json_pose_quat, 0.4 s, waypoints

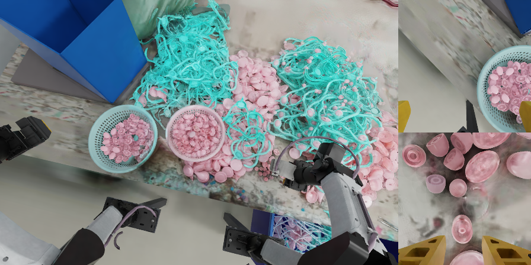R 263 -311 32, 3 9 -100, 99 -10 2, 29. L 160 450 310, 33 32 -89, 72 -69 1, 94. Camera 151 3 752, 27 6 -96, 22 -98 0
{"right": {"position": [0.263, -0.311, 0.032], "rotation": [0.023, -0.740, -0.671, -0.043], "gripper": 0.029}, "left": {"position": [0.160, 0.450, 0.310], "rotation": [0.087, -0.893, -0.381, -0.222], "gripper": 0.094}}

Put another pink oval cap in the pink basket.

{"right": {"position": [0.264, -0.311, 0.009], "rotation": [0.050, -0.719, -0.691, -0.048]}, "left": {"rotation": [0.087, -0.893, -0.381, -0.223]}}
